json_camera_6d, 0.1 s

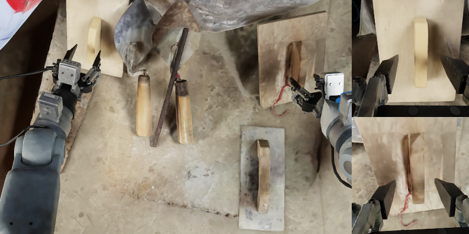R 294 -88 1125, -18 -55 82, 98 -14 12, 56. L -212 -159 1171, 22 -78 58, 97 25 -3, 57. Camera 1189, 0 -32 -95
{"right": {"position": [0.294, -0.088, 1.125], "rotation": [-0.053, -0.825, -0.563, 0.983, -0.143, 0.118], "gripper": 0.056}, "left": {"position": [-0.212, -0.159, 1.171], "rotation": [0.118, -0.574, -0.810, 0.969, 0.246, -0.033], "gripper": 0.057}}

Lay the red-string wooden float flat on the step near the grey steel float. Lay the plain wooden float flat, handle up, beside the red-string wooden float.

{"right": {"position": [0.294, -0.100, 1.138], "rotation": [-0.053, -0.822, -0.568, 0.983, -0.144, 0.116], "gripper": 0.052}, "left": {"position": [-0.207, -0.171, 1.181], "rotation": [0.119, -0.573, -0.811, 0.967, 0.253, -0.036], "gripper": 0.053}}
